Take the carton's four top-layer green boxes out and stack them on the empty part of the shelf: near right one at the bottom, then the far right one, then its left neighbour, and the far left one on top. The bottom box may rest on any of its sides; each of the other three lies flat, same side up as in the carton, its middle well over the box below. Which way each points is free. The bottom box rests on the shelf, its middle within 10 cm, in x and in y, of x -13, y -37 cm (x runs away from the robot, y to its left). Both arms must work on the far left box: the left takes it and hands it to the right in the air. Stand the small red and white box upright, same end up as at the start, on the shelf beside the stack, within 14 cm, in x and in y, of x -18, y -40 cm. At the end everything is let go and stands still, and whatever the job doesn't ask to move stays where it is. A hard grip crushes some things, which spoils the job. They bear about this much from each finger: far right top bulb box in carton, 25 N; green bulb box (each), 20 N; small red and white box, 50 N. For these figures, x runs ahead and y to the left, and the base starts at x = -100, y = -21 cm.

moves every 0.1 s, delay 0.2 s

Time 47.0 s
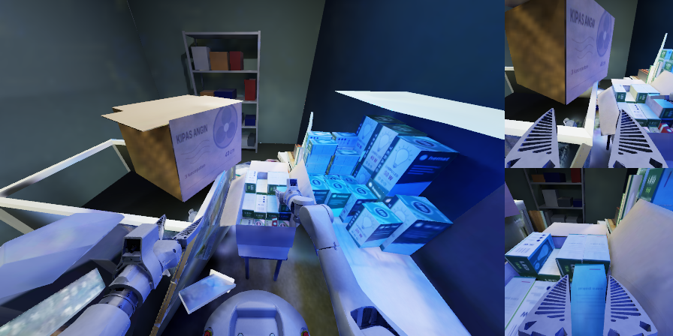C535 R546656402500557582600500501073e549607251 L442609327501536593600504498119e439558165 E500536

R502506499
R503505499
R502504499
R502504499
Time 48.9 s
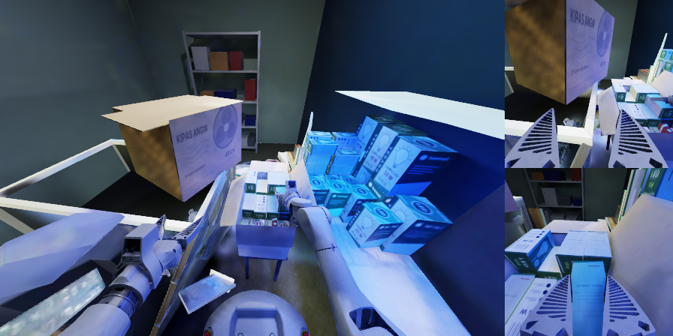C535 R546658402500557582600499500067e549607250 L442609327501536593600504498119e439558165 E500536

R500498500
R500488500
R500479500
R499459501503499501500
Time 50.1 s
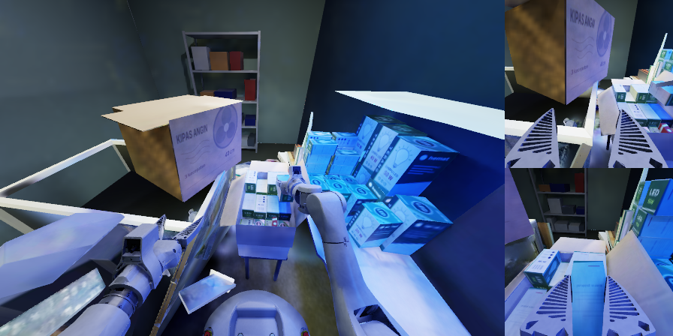C535 R545634400498554584600499503067e548606252 L442609327501536593600504498119e439558165 E500536

R499498501
R499498501
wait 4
R501488497502497501500
R502476493503495501500
R508465486503493500500
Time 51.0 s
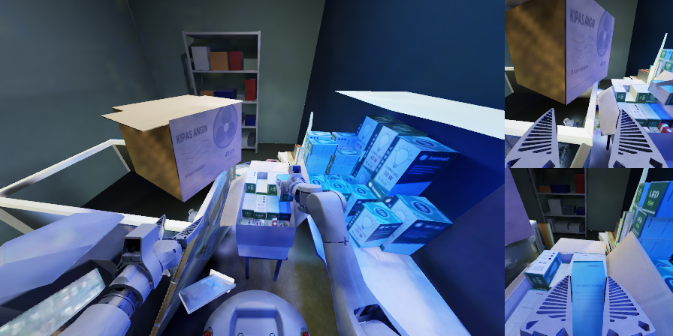C535 R544632401497552585600499504067e549606252 L442609327501536593600504498119e439558165 E500536

R508456482503490500500
R517455478504491499500
R523456475504493499500
R526472475502496499500
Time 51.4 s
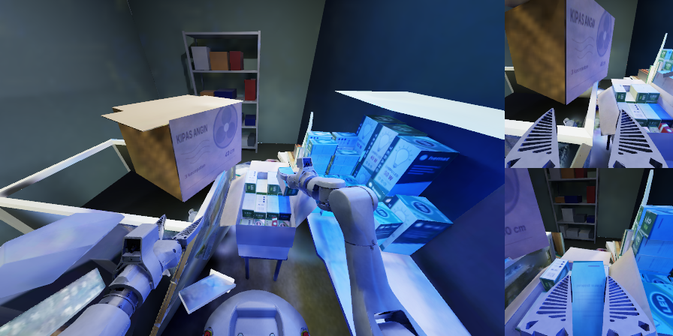C535 R547615395486547587599501516067e559607253 L442609327501536593600504498119e439558165 E500536

R529485477500498498500
R531490478500499498500
R521496486
R518502485499501499500
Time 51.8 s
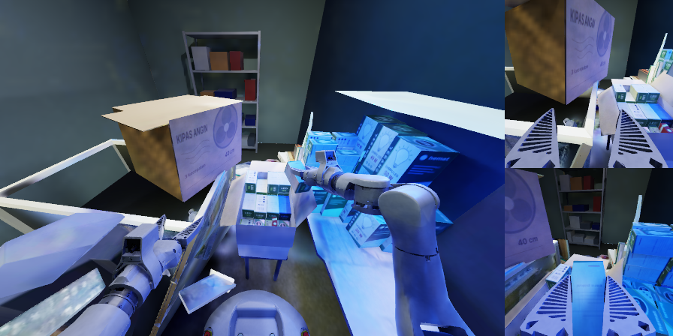C535 R556602386480543588598500522067e575607252 L441609327501536593600504498119e439558165 E500536

R526501481
R530503478499502499500e526495472
R518505484e524495476
R522506485499503499500
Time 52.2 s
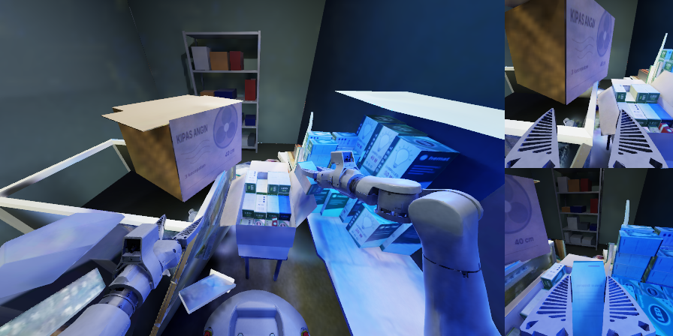C535 R566599380481543588598500521067e583606246 L441609327501536593600504498119e439558165 E500536

R529505482500503499500
R530507479499503500500e522490463
R520508485e521490473
R520511486498502499500
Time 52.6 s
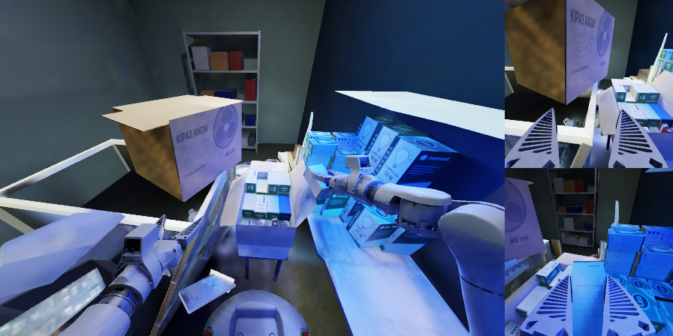C535 R575599373485542589598499517067e590604236 L441609327501536593600504498119e439558165 E500536

R528511483499504499500
R533514479499504499500
R520511485e512487470
R517519487497503500500e508488472
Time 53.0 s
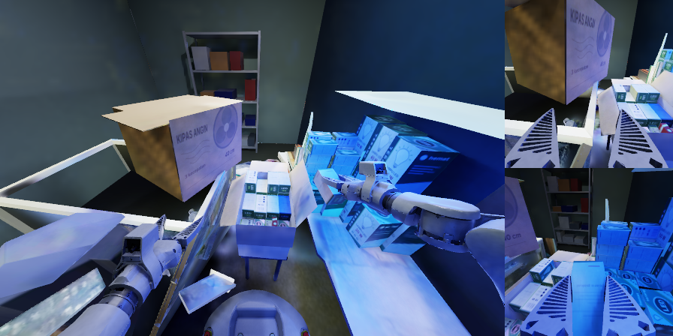C535 R585601367488543590599499513066e595601224 L441609327501536593600504498119e439558165 E500536

R522525485497505500500
R526529483497506500500
R518521488498504500500
R512525492498503500500
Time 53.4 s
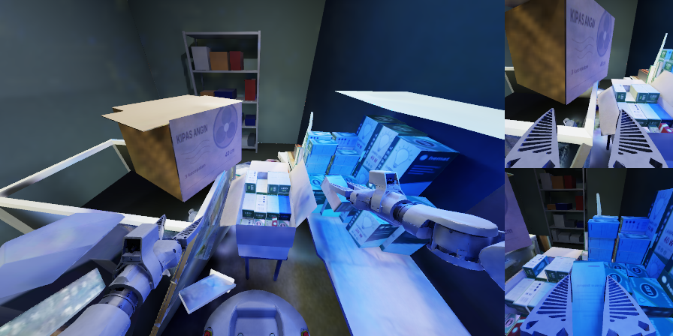C535 R592608362492544589600500509066e597597213 L441609327501536593600504498119e439558165 E500536

R510533493497504499500
R510540492496504500500
R509525495498503500500
R506526496498503500500
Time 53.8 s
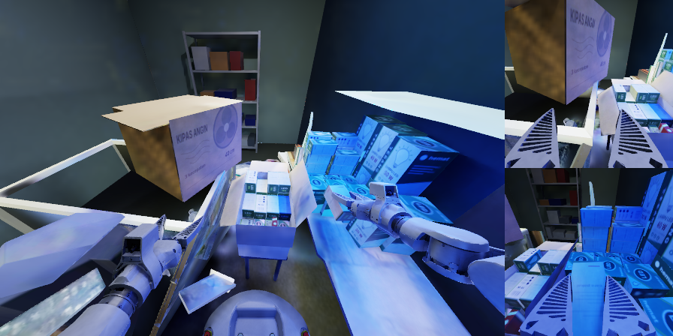C535 R596618359496547588600500504066e594595206 L441609327501536593600504498119e439558165 E500536

R503534497497504499500
R505540497496504499500
R505525498498503500500
R505524499498503500500
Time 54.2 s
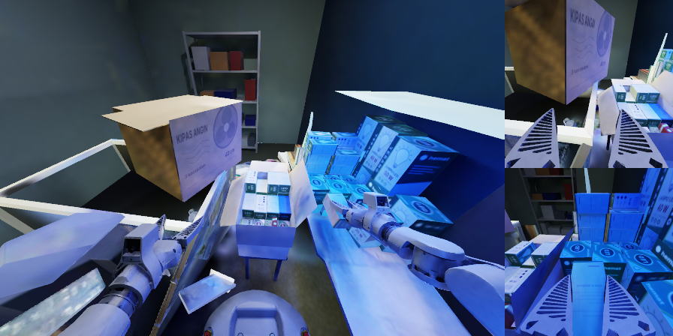C535 R597630358500549587600500500066e591596203 L441609327501536593600504498119e439558165 E500536

R504532498497503499500
R505537498497504499500
R505523500499503499500
R505523500499503499500
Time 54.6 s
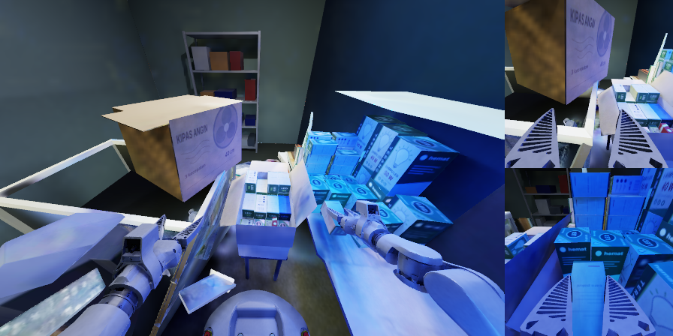C535 R597642358503553585600500496066e588597203 L442609327501536593600504498119e439558165 E500536

R504529499498503500500
R504529499497503500500
R504521500498503499500
R504517500
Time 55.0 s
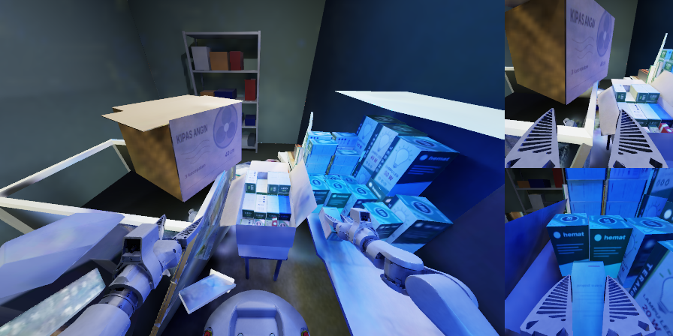C535 R597653357506555584600501493066e585598203 L442609327501536593600504498119e439558165 E500536

R504515500
R502513499
R502511499
R502509499
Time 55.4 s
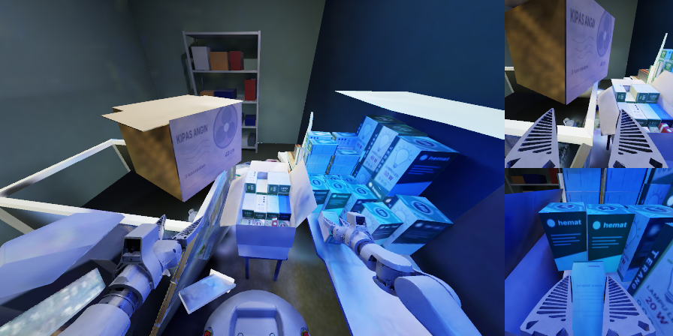C535 R598660358508555583600500491066e584599204 L442609327501536593600504498119e439558165 E500536

R502507500
R501507500
R501507500
R502507499
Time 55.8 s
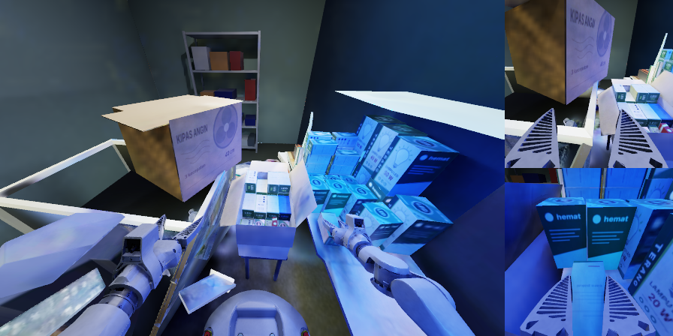C535 R598663358508555583600500491066e583599204 L442609327501536593600504498119e439558165 E500536

R502506499
R501504499e495502501
R501503499e495502501
R501503499
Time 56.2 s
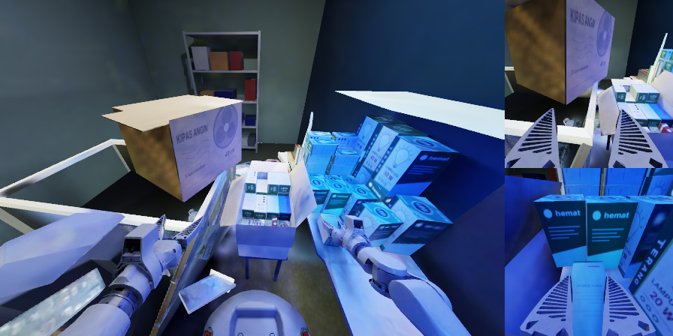C535 R598665358508555583600500491066e583599205 L442609327501536593600504498119e439558165 E500536

R503502499
R503502498
R503502498
R502502499
R501502499
